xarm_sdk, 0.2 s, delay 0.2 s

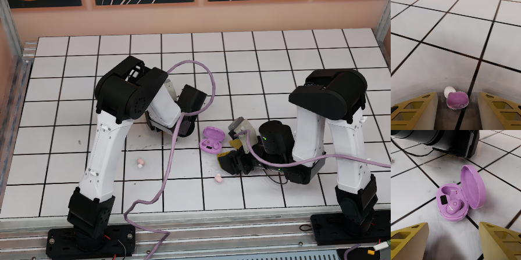R 245 -33 27, 59 69 -42, 76 -65 0, 54. L 413 139 12, 80 33 -51, 37 -93 -2, 38. Camera -672 116 1124, 67 -5 -74, -7 -100 0
right.set_servo_cartesian([244.8, -33.2, 27.2, -179.4, -65.2, 48.9])
right.set_gripper_position(492)
left.set_servo_cartesian([413.3, 139.4, 12.3, -177.9, -59.6, 19.8])
left.set_gripper_position(345)

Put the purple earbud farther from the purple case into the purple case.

right.set_servo_cartesian([244.8, -33.2, 27.2, -179.5, -65.3, 49.0])
right.set_gripper_position(491)
left.set_servo_cartesian([413.2, 138.5, 11.3, -177.6, -59.1, 19.1])
left.set_gripper_position(188)
